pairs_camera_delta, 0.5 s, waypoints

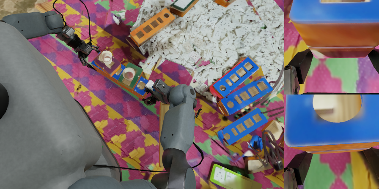R 24 -7 1139, -44 -5 90, 55 -81 22, 77. L -219 -158 1180, 64 57 51, -54 81 -23, 77. Camera 1126, 0 -26 -97

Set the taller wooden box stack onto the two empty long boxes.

R: position x=+7 y=-1 z=-74 rotation rx=+0.6 ry=+0.9 rz=+3.0 grip=-17 | L: position x=+18 y=-14 z=-71 rotation rx=+0.3 ry=+1.2 rz=+3.3 grip=-17
